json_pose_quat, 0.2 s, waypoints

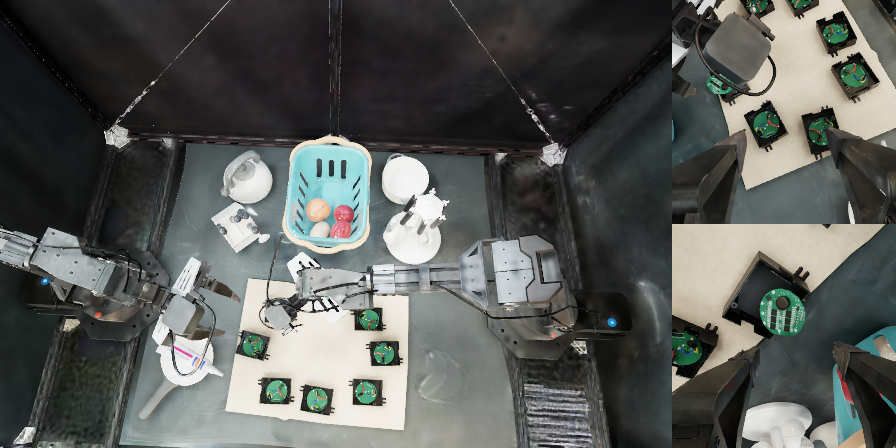R 26 6 80, 17 -4 -99, 75 65 10, 54. L -57 179 198, -14 -69 -71, -91 37 -18, 57. Camera -149 -20 959, 34 1 -94, 4 -100 1
{"right": {"position": [0.026, 0.006, 0.080], "rotation": [0.085, 0.416, 0.905, 0.014], "gripper": 0.054}, "left": {"position": [-0.057, 0.179, 0.198], "rotation": [0.265, 0.487, -0.784, 0.277], "gripper": 0.057}}

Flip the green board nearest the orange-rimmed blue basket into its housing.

{"right": {"position": [0.025, 0.005, 0.075], "rotation": [0.087, 0.414, 0.906, 0.012]}}
